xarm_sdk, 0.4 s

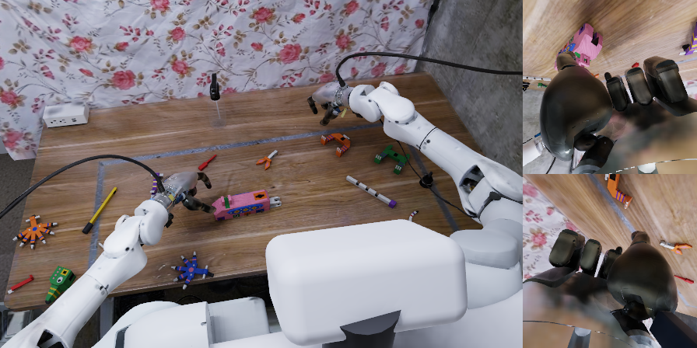R 723 -198 160, 13 9 -99, -97 -17 -15, 32, tips 1 -151 239, 1 -193 240, 9 -149 145, 31 -152 139, 49 -153 126. L 513 165 96, 6 -50 -86, 99 11 0, 68, tips -40 133 229, -40 213 227, -17 158 128, 3 162 122, 21 171 111. Camera -174 120 1060, 61 -9 -78, -15 -99 0
right.set_servo_cartesian([722.8, -197.9, 160.3, -171.6, 3.7, -79.6])
right.set_gripper_position(285)
right.move_thumb(1.0, -151.2, 238.7)
right.move_index(1.0, -193.2, 240.3)
right.move_middle(9.1, -149.4, 144.8)
right.move_ring(30.7, -152.3, 138.6)
right.move_little(49.4, -152.8, 126.1)
left.set_servo_cartesian([513.4, 165.1, 95.9, 179.8, 30.3, 96.5])
left.set_gripper_position(608)
left.move_thumb(-40.1, 133.2, 229.4)
left.move_index(-40.1, 213.2, 226.6)
left.move_middle(-17.0, 158.5, 127.7)
left.move_ring(3.2, 162.1, 122.0)
left.move_little(20.6, 171.1, 110.9)

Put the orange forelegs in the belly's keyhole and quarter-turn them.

right.set_servo_cartesian([728.3, -193.6, 161.5, -174.8, -12.9, -72.7])
left.set_servo_cartesian([513.3, 165.1, 95.8, 179.8, 30.2, 96.4])
left.set_gripper_position(634)
left.move_thumb(-40.1, 133.4, 229.4)
left.move_index(-40.0, 213.0, 226.6)
